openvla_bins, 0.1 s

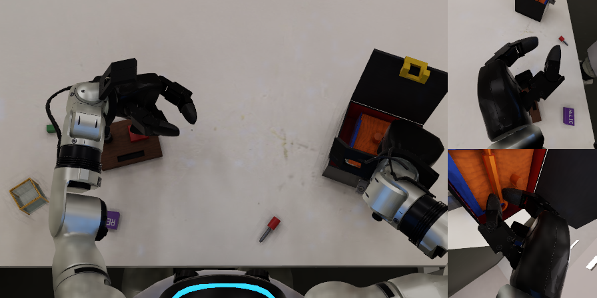R 269 19 867, 1 34 94, 36 -88 31, 9, tips 6 78 128, 5 95 125, -40 44 61. L -66 -38 815, 75 61 -25, -62 53 -57, 28, tips -3 -70 130, -3 -103 133, -41 -42 56. Camera 874, -1 -34 -94

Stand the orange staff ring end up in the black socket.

128 125 120 128 128 128 0 128 128 128 128 128 128 128 128 128 136 135 126 127 128 127 65 128 128 128 128 128 128 128 128 128
